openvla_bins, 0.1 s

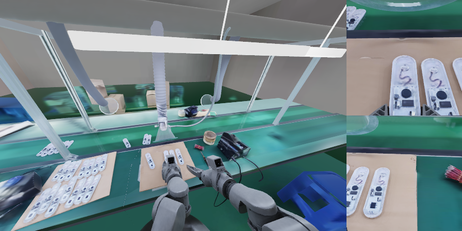R 145 288 578, -26 10 96, 95 -14 27, 119. L -36 320 664, -17 11 98, 98 -10 19, 32. Base. Camera 640, 1 -87 -49

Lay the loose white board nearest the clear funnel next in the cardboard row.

128 128 128 128 128 128 254 128 132 129 127 127 127 61 128 128 128
